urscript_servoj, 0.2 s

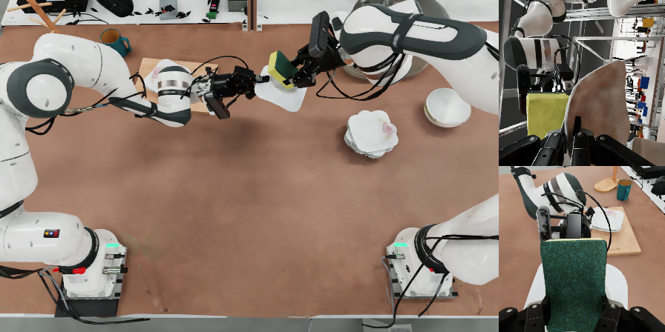R joints 38 -3 -3 -128 64 144 -93, 470 -98 319, 12 72 -68, 98 -18 -1, 54. L joints 0 48 -36 -106 -102 101 -119, 472 -36 288, -13 -92 36, -12 -35 -93, 9. Camera -92 7 1032, 36 1 -93, 0 -100 -1
servoj([0.6593, -0.0454, -0.0596, -2.2386, 1.1104, 2.5152, -1.6190]) # right
rq_move(100) # right
servoj([-0.0064, 0.8398, -0.6225, -1.8419, -1.7766, 1.7635, -2.0690]) # left
rq_move(229) # left

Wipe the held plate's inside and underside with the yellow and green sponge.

servoj([0.6170, 0.0908, -0.0959, -2.0816, 1.0369, 2.4367, -1.6164]) # right
rq_move(216) # right
servoj([-0.0033, 0.8344, -0.6223, -1.8510, -1.7693, 1.7466, -1.9632]) # left
rq_move(254) # left
